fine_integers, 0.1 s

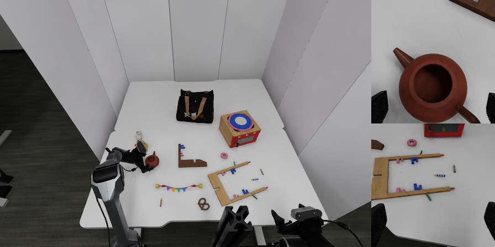R 101 -285 237, 83 12 -55, 17 -98 5, 101. L 431 308 56, 32 -50 -80, -84 -54 0, 99. Camera -129 78 961, 68 1 -73, 0 -100 -2
10106,-28481,23656,-27209,-2780,-14689,10056,43095,30818,5557,23936,-12991,7952,9919

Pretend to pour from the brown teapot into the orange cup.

10112,-28485,23666,-27210,-2778,-14695,10060,44600,29485,3448,23984,-12771,8086,9980
